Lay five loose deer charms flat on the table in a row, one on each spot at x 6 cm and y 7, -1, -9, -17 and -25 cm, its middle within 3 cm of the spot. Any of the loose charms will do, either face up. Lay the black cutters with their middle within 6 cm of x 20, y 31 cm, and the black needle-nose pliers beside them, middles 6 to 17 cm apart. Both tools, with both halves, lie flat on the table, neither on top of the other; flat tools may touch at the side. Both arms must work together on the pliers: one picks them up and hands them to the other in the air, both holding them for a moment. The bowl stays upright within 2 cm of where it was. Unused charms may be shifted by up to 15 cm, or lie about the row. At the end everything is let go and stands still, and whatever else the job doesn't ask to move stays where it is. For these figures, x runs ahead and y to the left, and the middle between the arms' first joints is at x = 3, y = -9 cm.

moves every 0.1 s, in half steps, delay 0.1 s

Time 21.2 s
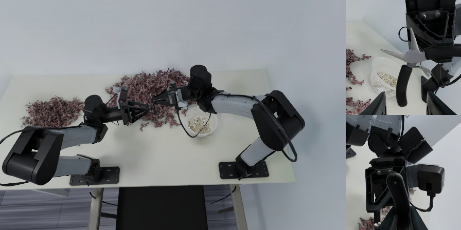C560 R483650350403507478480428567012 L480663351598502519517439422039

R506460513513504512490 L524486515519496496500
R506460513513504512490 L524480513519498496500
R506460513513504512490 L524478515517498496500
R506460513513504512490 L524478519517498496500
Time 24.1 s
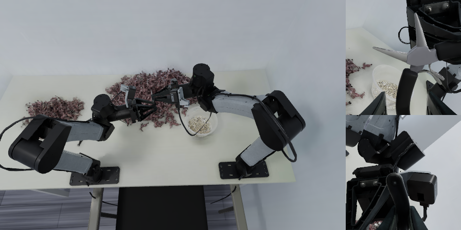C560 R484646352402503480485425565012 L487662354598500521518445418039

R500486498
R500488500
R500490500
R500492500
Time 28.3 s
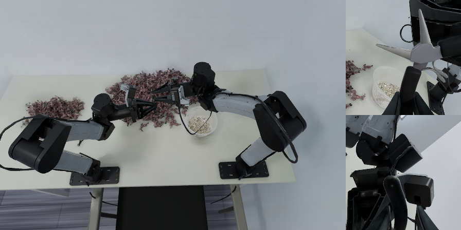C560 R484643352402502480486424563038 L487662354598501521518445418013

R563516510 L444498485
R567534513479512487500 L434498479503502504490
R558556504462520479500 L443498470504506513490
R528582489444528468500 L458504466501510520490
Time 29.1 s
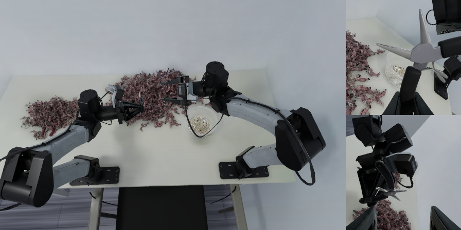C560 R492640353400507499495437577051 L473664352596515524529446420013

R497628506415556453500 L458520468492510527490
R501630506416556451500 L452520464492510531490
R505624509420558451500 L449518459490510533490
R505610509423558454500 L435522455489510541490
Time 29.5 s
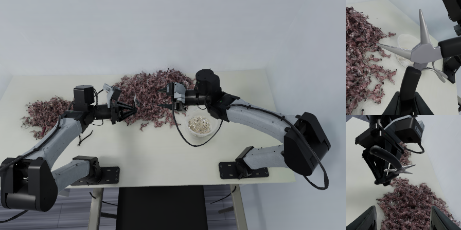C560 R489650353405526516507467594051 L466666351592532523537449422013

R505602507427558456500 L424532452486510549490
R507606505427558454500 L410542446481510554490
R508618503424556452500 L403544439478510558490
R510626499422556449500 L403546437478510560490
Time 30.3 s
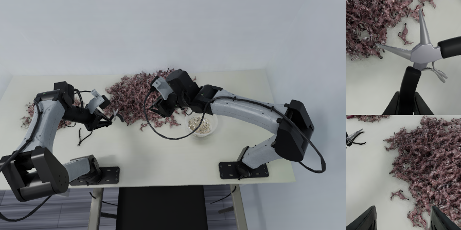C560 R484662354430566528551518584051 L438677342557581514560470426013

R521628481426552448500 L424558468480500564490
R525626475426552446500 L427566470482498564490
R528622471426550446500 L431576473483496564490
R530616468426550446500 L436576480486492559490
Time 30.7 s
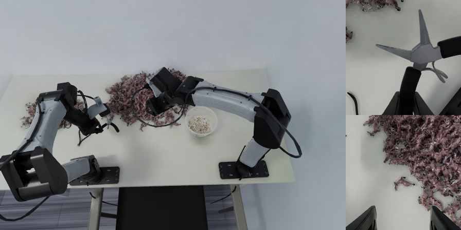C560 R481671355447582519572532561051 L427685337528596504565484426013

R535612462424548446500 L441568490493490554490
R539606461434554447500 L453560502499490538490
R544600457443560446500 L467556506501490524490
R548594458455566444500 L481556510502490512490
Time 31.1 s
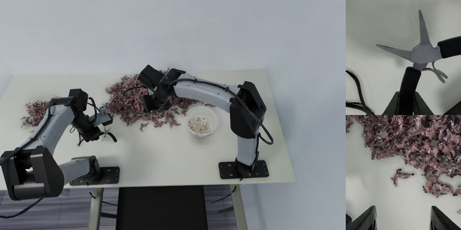C560 R479678356462592507589534531051 L420695333504600498566496425013

R547590462465570441500 L491556509503490506490
R549594464474572438500 L495558509504492503490
R555598469476574436500 L497558510504492501490
R560612474480558441500 L499542510504494501490
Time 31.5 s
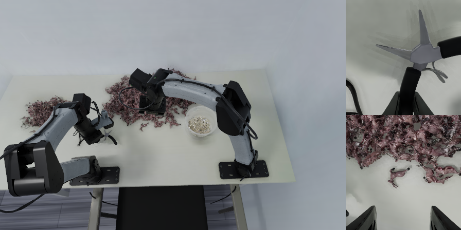C560 R477683354476597505597524497051 L418702333501600497567498426013

R564620476482542449500 L499528508504494501490
R564604476485524458500 L501516508504494501490
R560584474487512462500 L500514502502494498490
R554574475488504466500 L500514498500494498490
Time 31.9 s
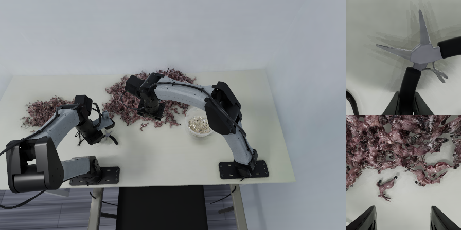C560 R478690354486599505596515475051 L418705335500600499567499426013

R552572473488502468500 L501514496500494498490
R552572473488500468500 L503514496
R552572473488498468500 L503514496
R552572473488498468500 L501514496
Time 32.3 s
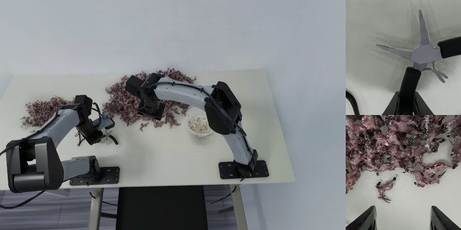C560 R479690354487599505595514473051 L418705335500600500567500426013

R550572472488498468500 L501514496498494500490
R550572472488498468500 L501514494498494500490
R550572472488498468500 L501512494498494500490
R550572472488496468500 L501512494498494500490
R550572472486496468500 L501514494498494500490
R550572472486496468500 L501512494498494498490
R550570472486496468500 L501512494498494498490
R550570472486496468500 L501512494498494498490
R550570472488496468500 L503512494498494500490
R550570472488496468500 L503512494
R550570472488496468500 L501512496
R550570472486496470500 L500510498
R550570472486496470500 L500510498
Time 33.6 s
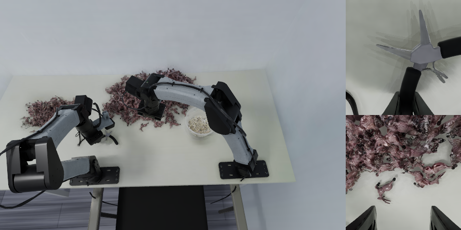C560 R479691354488599505595513473051 L418705335500600500568500427013

R546562474488498472500 L501510496
R541550477489498474500 L501510496
R541544479491496477500 L501510496
R541544479491498477500 L501510496
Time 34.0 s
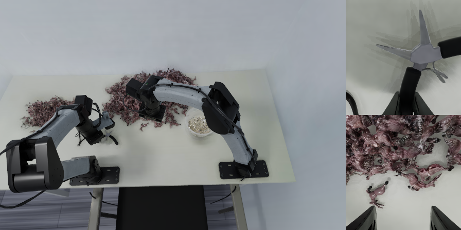C560 R480693354490599504596510473051 L418705335500600500568500427013

R541546479491498477500 L501510496
R539546477491498477500 L500508498
R539544477489498476500 L500506500
R539544477489498476500
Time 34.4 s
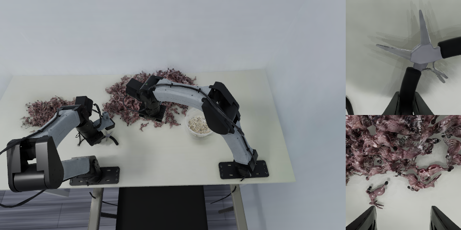C560 R480693354491599504596510473051 L418706334500600499569499428013

R541544479489498476500
R541544479489498476500
R539544479489498476500
R539550479489498476507 L500500498500500500517
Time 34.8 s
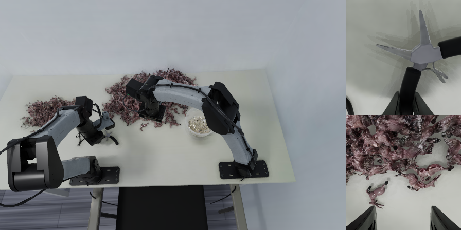C560 R480693354491599504596510473051 L418707334500600499569499428013

R537556477489498476507 L500500500500500500517
R535560476491498477500 L500500500500500500514
R533564476491498479500
R531562478491498479500
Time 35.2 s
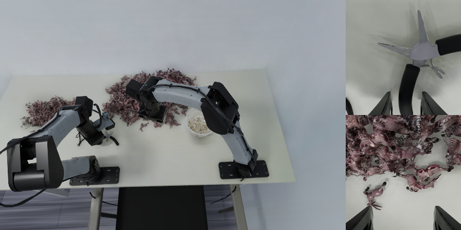C560 R480695353492600503596509473058 L418707334500600499570499428029

R531556482490498481500
R530550484492498481500
R530546484492498483500
R530546484492498483500
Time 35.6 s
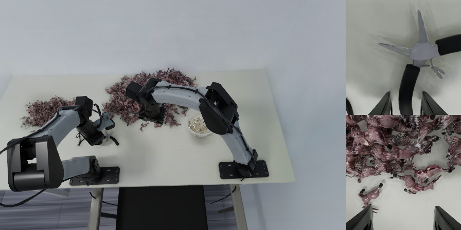C560 R480696353493600503596508473058 L418707334500600499570499428029

R532546484492498481500
R530544484492498481500
R532544484492498481500
R530544484492498481500
R532544484492498481500
R532544484492498481500
R532544484492498481500
R532544484492498481500
R532544484492498481500
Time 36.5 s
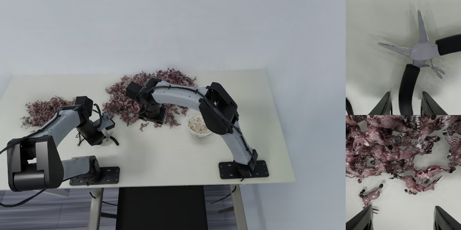C560 R480697353493600503596508473058 L418707334500600499570499428029

R530538484492498483500
R522524487494498487500
R515508490497498494500
R511500493
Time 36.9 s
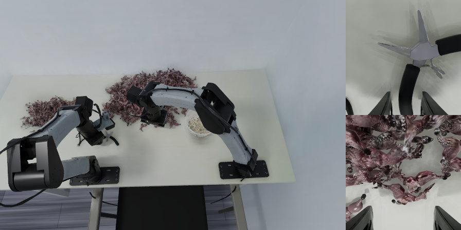C560 R483702352498600501596502473058 L418707334500600499570499428029

R511500493
R509498495
R509498495
R509498495
R509498495
R509498495
R509498495
R509496495
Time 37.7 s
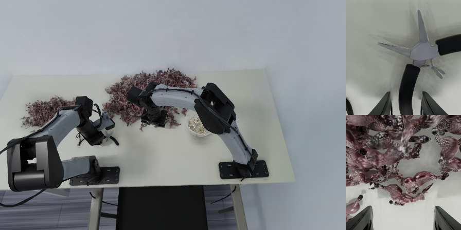C560 R483703351499600500596501473058 L418707334500600499570499428029

R507496495
R504496497
R504494497
R504494499
R504494499
R502500500
R498504500
R498510500
R498516500
R498522502
R496522501
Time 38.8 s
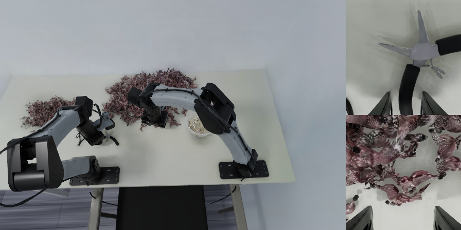C560 R484703351500600500596500473058 L418707334500600499570499428029

R494522503
R491522505
R489518507
R487514506503500504500
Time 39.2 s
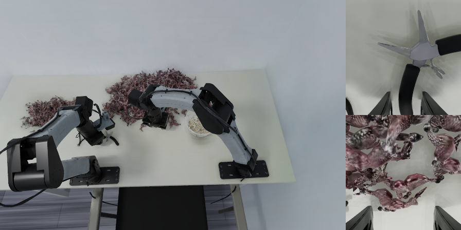C560 R485705350502600499596498473058 L418707334500600499570499428029

R487510506503500506500
R489508507
R489504507
R487502506
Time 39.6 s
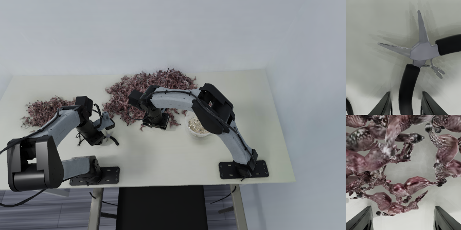C560 R485707350502600499596498474058 L418707334500600499570499428029

R487502506
R487502506
R491502507501500504495
R493502505502500502495
R494502503502500502494
R493502505502500502494
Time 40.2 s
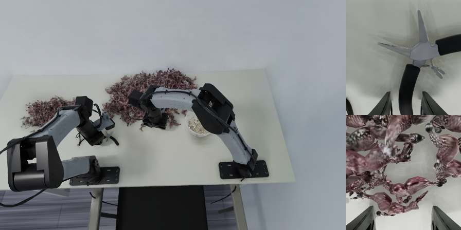C560 R485707350502600499596498474053 L418707334500600499570499428029

R493502505502500502494
R494502503502500502494
R494502503502500502494
R494502503502500502494
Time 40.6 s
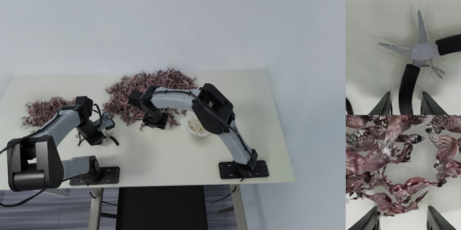C560 R485707350502600499596498474044 L418707334500600499570499428029

R494502503501500504494
R494502503501500504494
R494502503500500502494
R496502503500500502494
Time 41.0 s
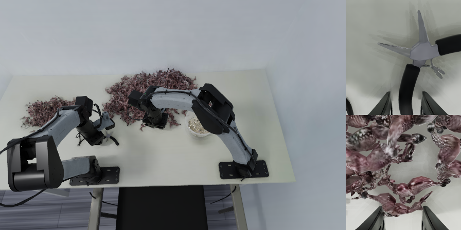C560 R485707350501600499596498474036 L418707334500600499570499428029

R496502503500500502494
R496502503500500502495
R496502503500500502495
R496502503500500502507
R496502503
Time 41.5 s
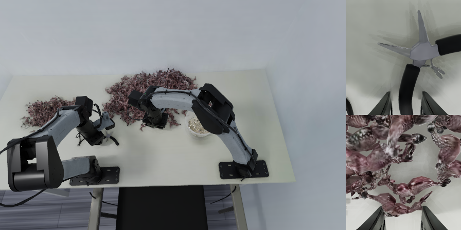C560 R485707350501600499596498474035 L418707334500600499570499428029

R496502503
R496470503
R496440503
R506408469
R521386434
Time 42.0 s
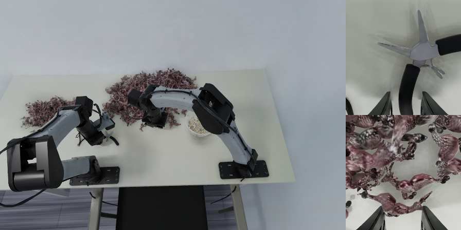C560 R484704350501600500597499474035 L418707334500600499570499428029

R542402378 L500474500500502500500
R555418344 L500448500500504500500
R565446329500506502500 L531424512500518500500
R558466334499510504500 L559408524502532500500
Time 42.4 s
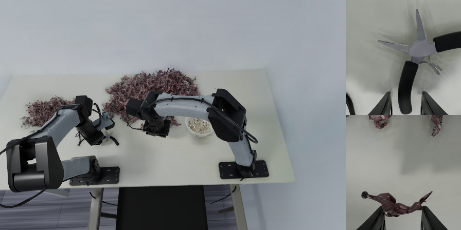C560 R489694331503600499598497479035 L418704335500600499569500427029

R546496353501514506500 L601428529498536500500
R534518367503516510500 L619454530494530499500
R513540419502516514500 L629474531490524501500
R495552465502516516500 L630480539494522501500
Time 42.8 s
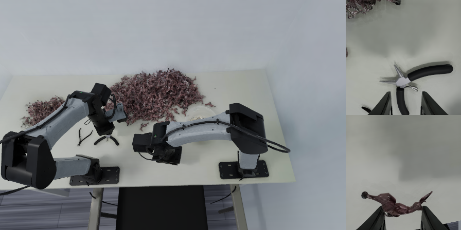C560 R500698305508600500598492482035 L435694342500600501549501413029

R476544499502516518500 L635476548498520500500
R471534506500514518500 L636476552500520500500
R475520507500510514500 L621490548500522500500
R483512506499510508500 L603504542498524500500
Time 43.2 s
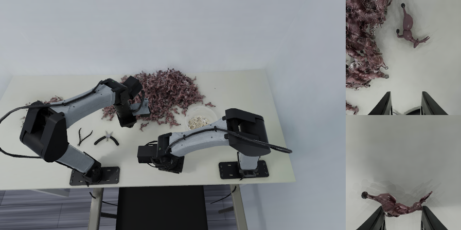C560 R500705302504600500598497479035 L458693350500600500533500406029

R489504507499508506500 L559530524498516500500
R491500505499508504500 L530548514500510498500
R495500505499508504500 L513536508503506496500
R495500505500508502500 L509524507
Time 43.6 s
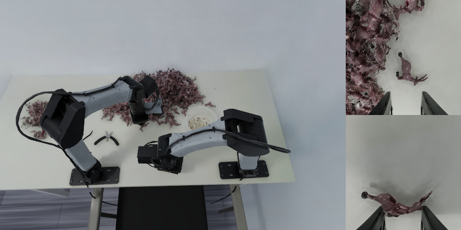C560 R499706302501600500598499478035 L467697353498600499526499404029

R497500506500508502500 L509510509
R497500506500508502500 L509506507
R497498506500506502500 L505506505
R497498506500506502500 L506506503
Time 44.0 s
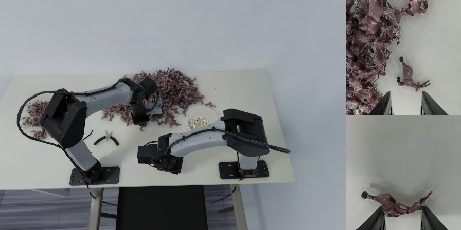C560 R499706302501600500597499478035 L468699353499600500526500404029

R497498506500506502500 L504506503
R497498506500506502500 L504506503
R497498506500506502500 L504506503
R497498506500506502500 L504506503
R497498506 L506506503
L504506503
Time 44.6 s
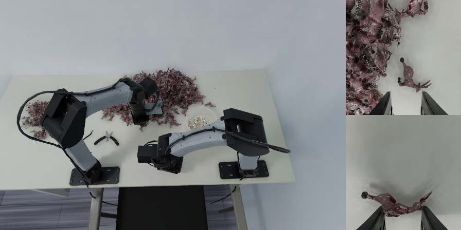C560 R499706303501600500597499476035 L468699354499600500526500403029

L504506501
L502504500
L502504500
hold
L502504498
L502504498
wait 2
R500500498500500500514 L502516498498494500500
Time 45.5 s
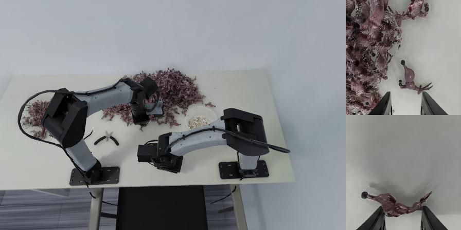C560 R499706303501600500597499475035 L468699354500600500525500403029

R500498498500500500511 L503526496498490500500
R500500498500500500506 L503532496498488500500
L504526499500486498500
L506520503500488498500
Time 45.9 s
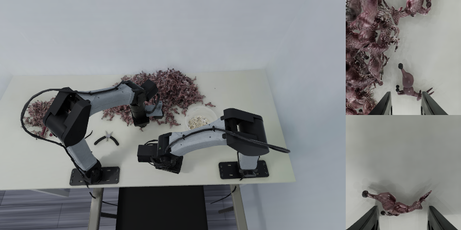C560 R499706303501600500597499475047 L468703353499600499526499403029

L508518503501490496500
L506518503500492498500
L504514501500492498500
L506514501500494498500
